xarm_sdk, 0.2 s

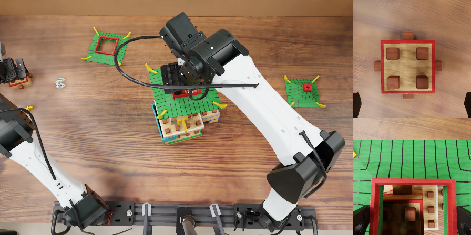R 327 5 240, 32 16 -93, 23 -97 -9, 76. L 432 589 73, 35 11 -93, 34 -94 2, 94. Camera -7 14 837, 36 2 -93, 2 -100 -1
right.set_servo_cartesian([326.8, 5.0, 240.4, -174.6, -20.4, 11.3])
right.set_gripper_position(680)
left.set_servo_cartesian([431.7, 588.5, 72.7, 179.1, -21.3, 20.2])
left.set_gripper_position(844)

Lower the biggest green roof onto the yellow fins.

right.set_servo_cartesian([315.2, 5.3, 250.1, -172.9, -22.3, 10.8])
right.set_gripper_position(315)
left.set_servo_cartesian([431.8, 588.4, 72.4, 179.0, -21.3, 20.2])
left.set_gripper_position(850)
